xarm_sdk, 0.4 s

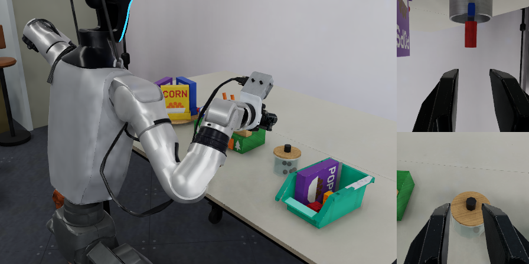R 292 -222 167, 92 13 -36, 13 -99 -4, 24. L 264 327 139, 74 50 -44, -56 83 -1, 24. Camera -430 -789 526, 61 68 -40, 75 -67 0
right.set_servo_cartesian([291.7, -221.8, 167.3, -174.0, -68.9, 1.7])
right.set_gripper_position(249)
left.set_servo_cartesian([264.2, 327.3, 138.6, -179.3, 63.9, -145.1])
left.set_gripper_position(249)

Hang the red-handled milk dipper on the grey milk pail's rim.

finish()
